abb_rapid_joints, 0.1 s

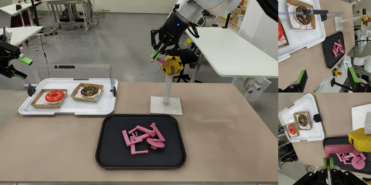R joints 12 0 13 -101 29 115 30, 531 -57 302, 2 49 -87, -23 -85 -48, 8. L joints -35 -6 63 -116 -46 88 45, 492 430 254, 2 -81 -58, -13 -58 81, 88. Camera -56 14 581, 79 -2 -62, -1 -100 2
T_ROB_R: MoveAbsJ [11.7,0.4,13.1,-101.4,29.5,115.1,30.2], vmax, fine, tool0;
T_ROB_R: g_MoveTo 8.0;
T_ROB_L: MoveAbsJ [-35.5,-5.6,62.6,-116.0,-45.6,88.3,44.6], vmax, fine, tool0;
T_ROB_L: g_MoveTo 87.6;

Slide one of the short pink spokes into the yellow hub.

T_ROB_R: MoveAbsJ [11.8,0.3,13.1,-101.5,29.4,115.3,28.8], vmax, fine, tool0;
T_ROB_R: g_MoveTo 0.0;
